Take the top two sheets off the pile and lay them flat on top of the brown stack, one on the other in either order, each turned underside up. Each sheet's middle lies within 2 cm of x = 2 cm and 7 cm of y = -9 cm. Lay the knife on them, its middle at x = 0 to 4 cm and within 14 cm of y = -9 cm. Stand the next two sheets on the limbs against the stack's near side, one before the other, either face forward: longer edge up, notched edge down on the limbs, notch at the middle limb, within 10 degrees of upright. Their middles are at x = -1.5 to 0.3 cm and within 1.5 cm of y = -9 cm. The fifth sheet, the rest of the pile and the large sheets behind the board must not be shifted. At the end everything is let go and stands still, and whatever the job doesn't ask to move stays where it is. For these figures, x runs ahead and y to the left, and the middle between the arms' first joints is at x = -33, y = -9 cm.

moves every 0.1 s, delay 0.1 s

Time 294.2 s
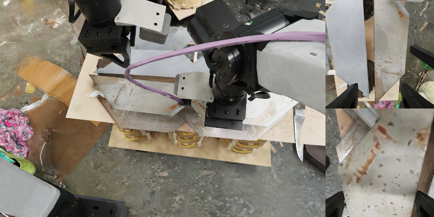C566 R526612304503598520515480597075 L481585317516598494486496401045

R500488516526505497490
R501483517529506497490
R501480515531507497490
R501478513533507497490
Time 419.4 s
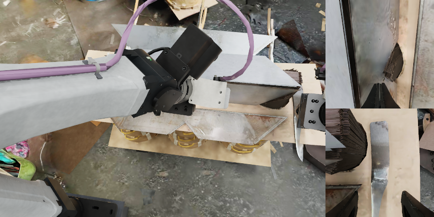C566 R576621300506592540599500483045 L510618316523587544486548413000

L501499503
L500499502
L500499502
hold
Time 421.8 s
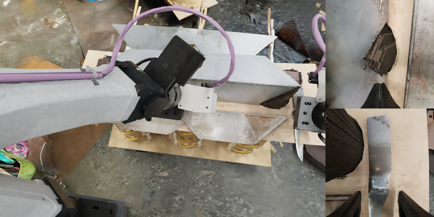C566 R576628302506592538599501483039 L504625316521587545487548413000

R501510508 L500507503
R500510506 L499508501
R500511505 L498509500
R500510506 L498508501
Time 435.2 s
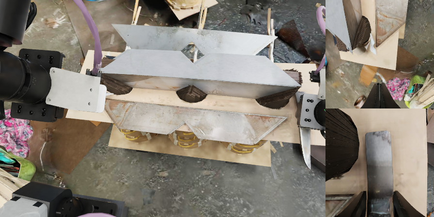C566 R578626301505594532598502481028 L454588300505594533486533407000

R506435509508488498490
R501436507507483498490
R497437506506481498490
R489448507506478499490
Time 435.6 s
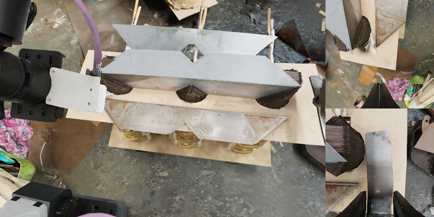C566 R580612303502594535599502488028 L454588300505594533486533407000

R483458508506476499490
R474471512506473499490
R470479516507471499490
R465483521508470500490
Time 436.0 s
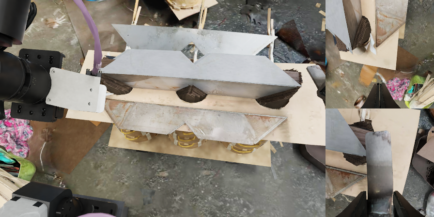C566 R575602303493594534599503511028 L454588300505594533486533407000

R466485523508470500490
R467484524509471500490
R467483526510471500490
R466483525510471500490
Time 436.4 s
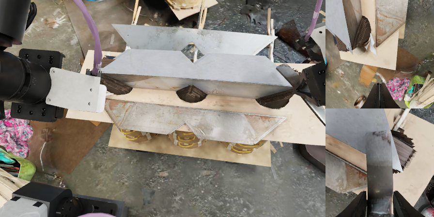C566 R565603307483594529592506538028 L454588300505594533486533407000

R466483525510471501490
R465483525510471501490
R465483524510471502490
R465484523509470502490
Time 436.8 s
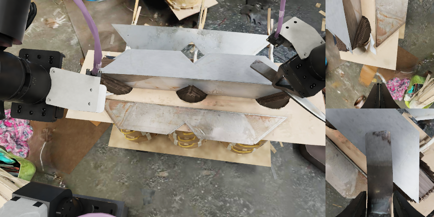C566 R555603312475594523579506561028 L454588300505594533486533407000

R464484522509470503490
R464484522509470503490
R463485521508470503490
R463485520508471504490
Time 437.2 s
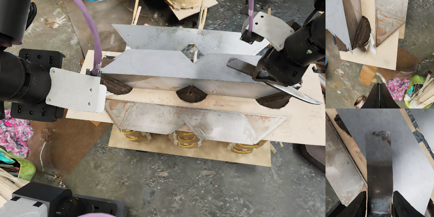C566 R545603317468593516559507581028 L454588300505594533486533407000

R463485519508471504490
R464486517507471504490
R465486516507473504490
R473486512506479504490
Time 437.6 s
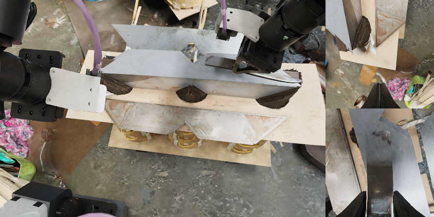C566 R535603322464593507535506594028 L454588300505594533486533407000

R478490508506484504490
R482492506505488504490
R483494507506490504490
R484492508506492505490
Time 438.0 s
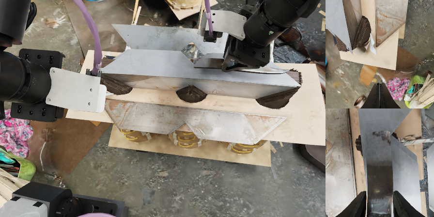C566 R529605323463593502521507598028 L454588300505594533486533407000

R486492509506494505490
R488492510507496505490
R488493510507497505490
R487494510508497505490
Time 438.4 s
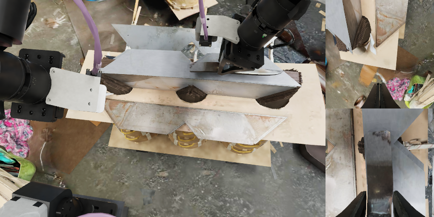C566 R528607323462593499517508598028 L454588300505594533486533407000

R487496509507497504490
R489496507506498504490
R491494507505498504490
R493493507505499504490
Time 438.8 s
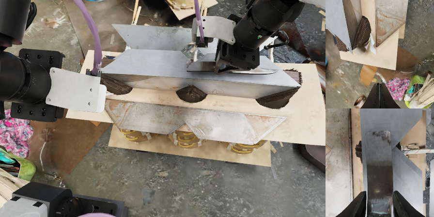C566 R526608324462592501516506599028 L454588300505594533486533407000

R493492506505499504490
R493491506505499504490
R493491506505499504490
R493491506505499504490
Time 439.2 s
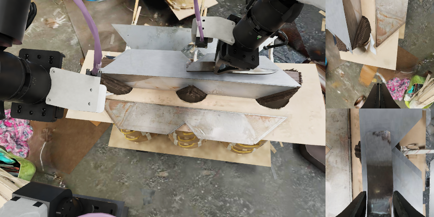C566 R526608324462592501516506599028 L454588300505594533486533407000

R493491506505499504490
R493491506504499504490
R494491505504499504490
R494491505504499504490
R494491505505499504490
R493491505505499504490
R494491505505499504490
R494490506505499504490
R493490506505499504490
R493490506505499504490
R493489506505499504490
R493490506505499504490
R494490506505499504490
R493492505505499504490
R493495504505499504490
R493496503505499504490
R493497504505499504490
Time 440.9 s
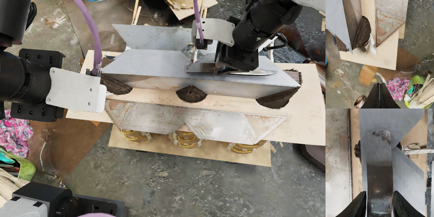C566 R526609324462592500516506599028 L454588300505594533486533407000

R493497506506499504490
R493495507506499504490
R494494506505499503490
R495493505505499503490
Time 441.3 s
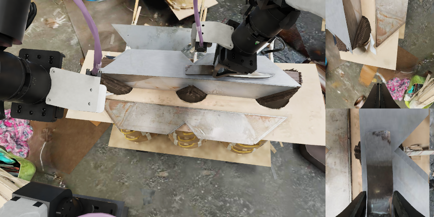C566 R525611324461592501515506599028 L454588300505594533486533407000

R495493505505499502490
R495493505505499502490
R495493505505499502490
R495493505505499502490
R495493505505499502490
R495493505505499502490
R495493505505499502490
R496493504504499502490
R497493503503499502490
R498493502503499501490
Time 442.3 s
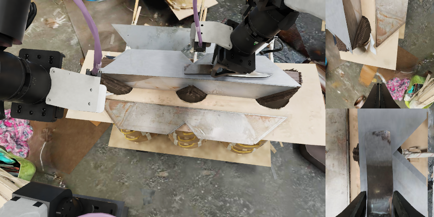C566 R525611324460591502515505599028 L454588300505594533486533407000

R499492502
R499492502
R499492502
R500492502
R500492502
R500493502
R500493502
R500493502
R500494502
R500496502
R500497502
R500499502
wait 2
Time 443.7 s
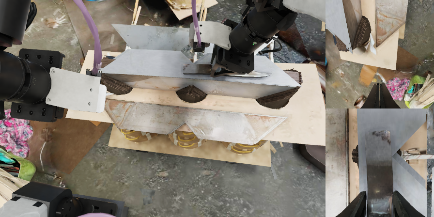C566 R524611325459591502514504599028 L454588300505594533486533407000

hold
R501498500
R501498500
R501498500
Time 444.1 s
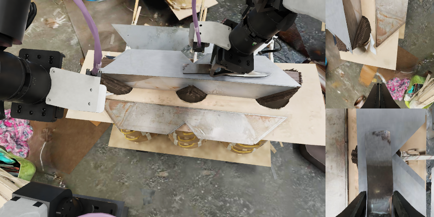C566 R524611325459591503514503599028 L454588300505594533486533407000

R501498500
R501498500
R501498500
R501498500
R501498500
R501498501
R500498501
R500500501
R500501500
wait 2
R500501501500500500514
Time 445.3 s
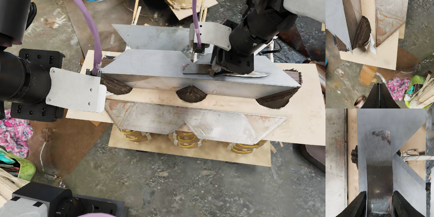C566 R524611325459591504514502599028 L454588300505594533486533407000

R500501501500500500511
R500501500500500500507
hold
hold
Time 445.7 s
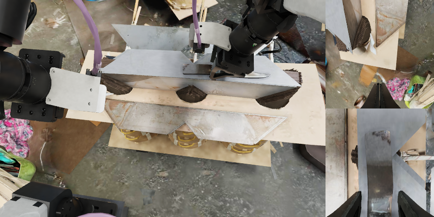C566 R524611325459591504514502599038 L454588300505594533486533407000

hold
R502495500
R504490499
R506481500
R508474500
R512466500
R514463497
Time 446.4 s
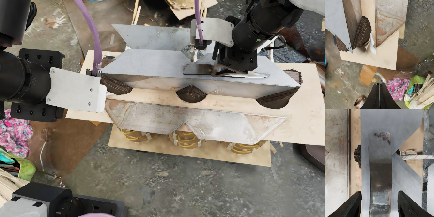C566 R525607325459591504513501599038 L454588300505594533486533407000

R520465486
R525470477
R530477468497500501500
R532484464496500501500
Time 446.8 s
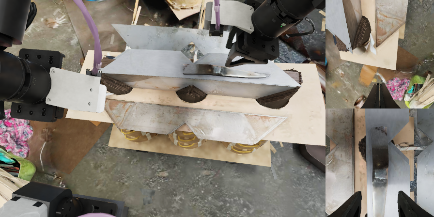C566 R530597323459591507514499599038 L454588300505594533486533407000

R527493464495499501500
R525495465495498501500
R522496468496498501500
R520495470496498501500
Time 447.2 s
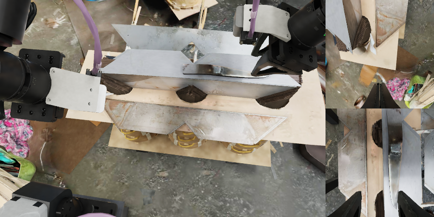C566 R541592313459591507515499599038 L454588300505594533486533407000

R516496475496498501500
R512497479496498502500
R510499481496499502500
R508500483496499502500
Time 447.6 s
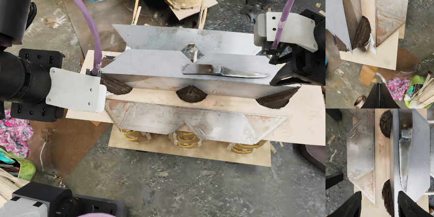C566 R547590307460591507515499599038 L454588300505594533486533407000

R506499485496499502500
R505499487496499502500
R505499487496500502500
R505500487496500502500
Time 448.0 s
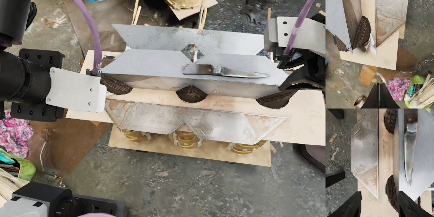C566 R550589305459591507514499599038 L454588300505594533486533407000

R505499487496500502500
R503500489496500502500
R501501491496500502500
R499501492496500502500
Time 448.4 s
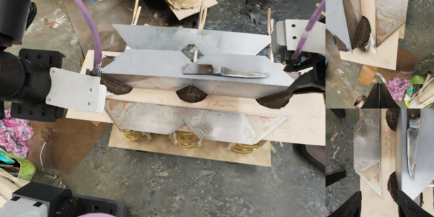C566 R552589303459591507514499599038 L454588300505594533486533407000

R499501493496500502500
R499501494496500502500
R499501494496500502500
R499501495496501502500
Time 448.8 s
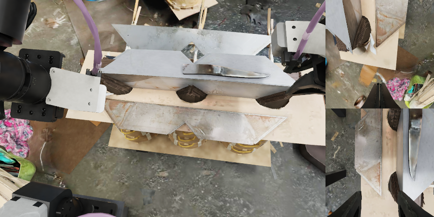C566 R552589302459591506513499599038 L454588300505594533486533407000

R499501495497501502500
R499501495497501502500
R499501495497501502500
R499501496497501502500
R499501496496501502500
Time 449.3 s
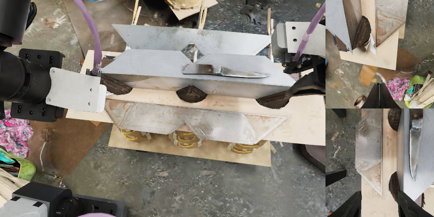C566 R552588302459591506513499599038 L454588300505594533486533407000

R499501496496501502500
R499501496497501501500
R499501497497501501500
R500501497497501501500
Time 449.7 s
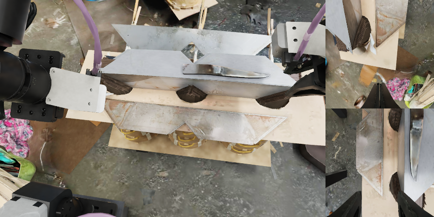C566 R552588301459591506513499599038 L454588300505594533486533407000

R500501497497501501500
R500502497497501501500
R500502497497501501500
R500501497497501501500
R500502497497501501500
R491510491498501496493
R482519485499502491493
R475525480500502486486
R474526484502503482490
R484522493503506484495
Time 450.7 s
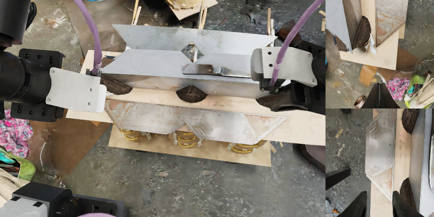C566 R545594294465594504510500600024 L454588300505594533486533407000

R486524496504508483490
R486525496505509482493
R486522496504508483495
R485522496505508483494
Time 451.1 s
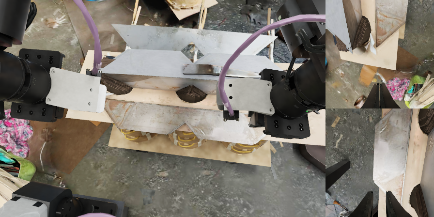C566 R538601289478597505509497600013 L454588300505594533486533407000

R485524496506509483495
R487522497506508485500
R488524499506508488495
R487528503506509489495
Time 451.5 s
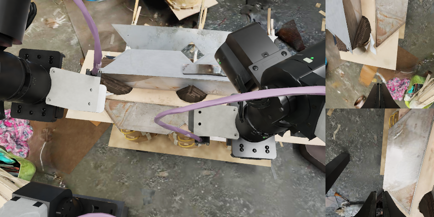C566 R530609283494600507508494599003 L454588300505594533486533407000

R486536505504508492500
R484538506503506494500
R490527510504506497500
R490523511505505498500
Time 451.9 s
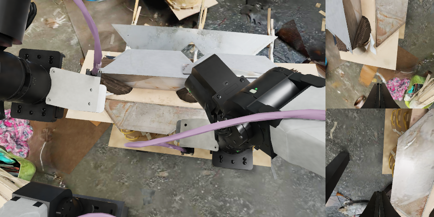C566 R526619281501600508511492599000 L454588300505594533486533407000

R491521510505504499500
R492523507503503498500
R495521507502502498500
R497518508503502498500
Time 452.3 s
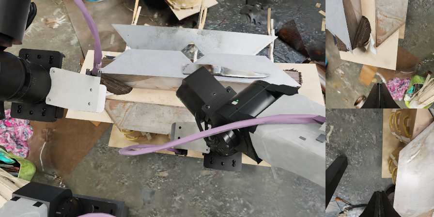C566 R524624282501600510513490599000 L454588300505594533486533407000

R498515508503502498500
R499513506502502498500
R500513506502501497500
R501514505501501497500
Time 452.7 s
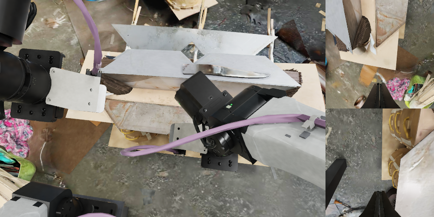C566 R523628282500599510513490599000 L454588300505594533486533407000

R501515505501501497500
R501513504501501497500
R502509504501501497500
R502507504501501497500
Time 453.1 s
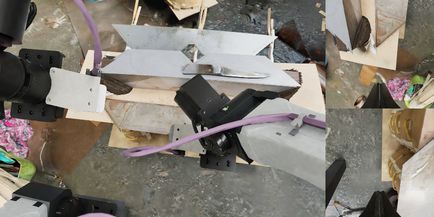C566 R523630283500599510513490599000 L454588300505594533486533407000

R502506503501501497500
R503506503501501497500
R503506503501501497500
R503506502501501497500
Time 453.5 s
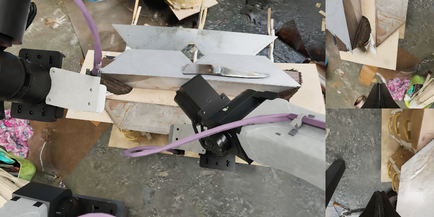C566 R523630283500599511513489599000 L454588300505594533486533407000

R503506502501501497500
R503505502501501497500
R503505503501501497500
R502504503501501497500
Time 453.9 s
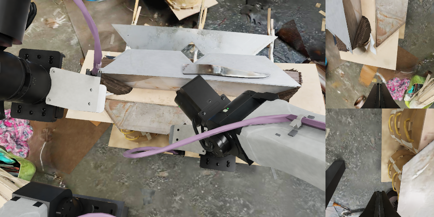C566 R523631283500599511513489599000 L454588300505594533486533407000

R502504503501501497500
R502504503501501497500
R502504503501501497500
R503504503501501497500
R502504503500501497500
R501503502
R500502502
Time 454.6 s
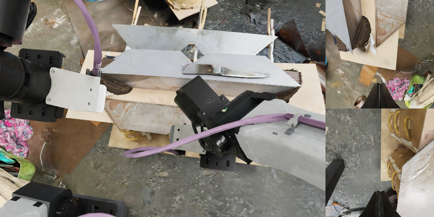C566 R523632283502599511513489598000 L454588300505594533486533407000

R500501502
R499500503
R499500503
R499500503
R499500503
R499500503
R499500503
R498499503
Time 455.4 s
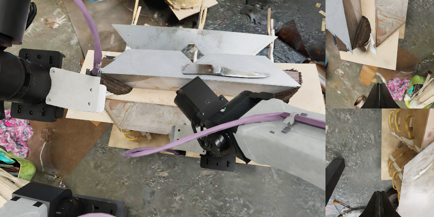C566 R524632283503599510514489598000 L454588300505594533486533407000

R498499503
R498498502
R498498505
R499498508
R499498511
R500499511
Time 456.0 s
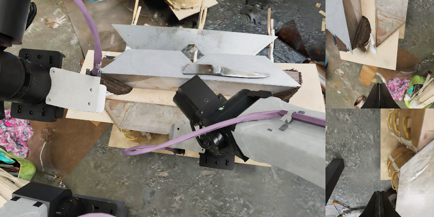C566 R523632284503599511514489598000 L454588300505594533486533407000

R501499510
R502499509
R502499509
R502499509
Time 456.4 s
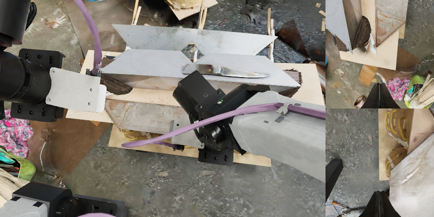C566 R523632286503599511515489598000 L454588300505594533486533407000

R501499509
R501499508
R501499508
R501498508
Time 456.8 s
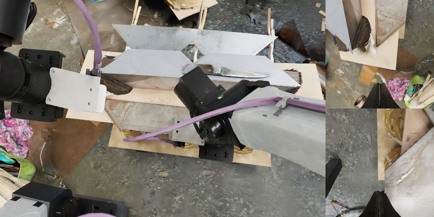C566 R523632288503599511514489598000 L454588300505594533486533407000

R501498507
R501498506
R501498506
R501498506
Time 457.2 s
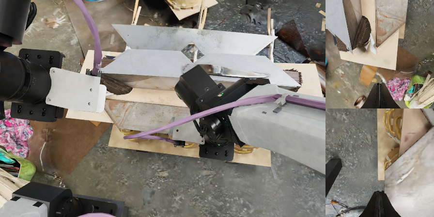C566 R524632288503599510514489598000 L454588300505594533486533407000

R501498506
R500498506
R500498505
R500499505
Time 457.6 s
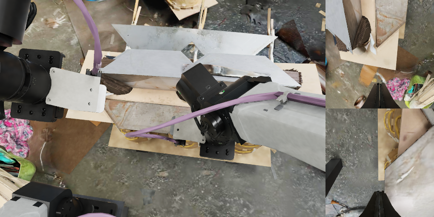C566 R524632288503600509514490599000 L454588300505594533486533407000

R500499505
R500499505
R500499504
R499499504
R499499504
R499499504
R499499504
R499499504
R499499504
R498498497
R497497489
R499490483
R501483478
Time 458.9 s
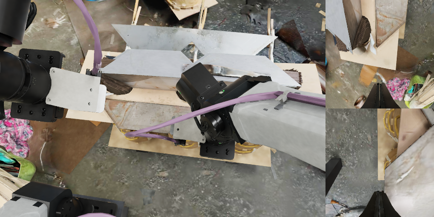C566 R524632288503600509513490599000 L454588300505594533486533407000

R507473476
R514468474497501499500
R527467474495502497514
R535465477495503497507
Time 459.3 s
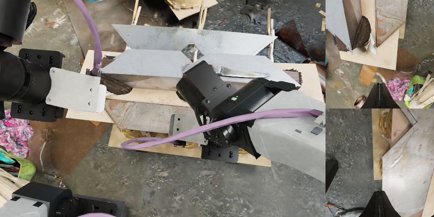C566 R523624287500599517513483598000 L454588300505594533486533407000

R542469480496504497510
R545475481496504497500
R542481480495502497505
R540483481495501497509
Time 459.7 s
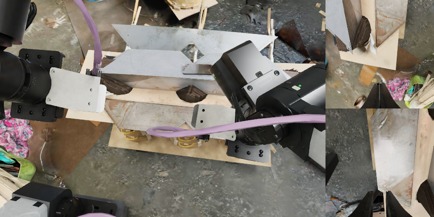C566 R536612286502598519521480596013 L454588300505594533486533407000

R539482482495501498509
R537481483496500499500
R536480483497500499509
R535481482497499500509
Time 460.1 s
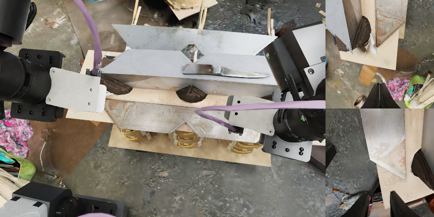C566 R550606286506598520528479594024 L454588300505594533486533407000

R532482483497499500500
R532482484497499501509
R529483485497498502508
R527483485497498503500
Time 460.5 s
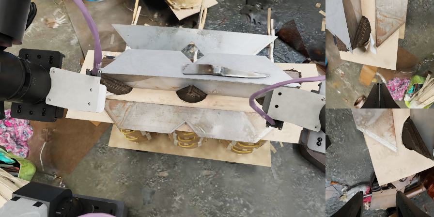C566 R562599285510597522532476592034 L454588300505594533486533407000

R525483486497497503509
R522483487498497504509
R518486488498497504505
R510492489497496505500
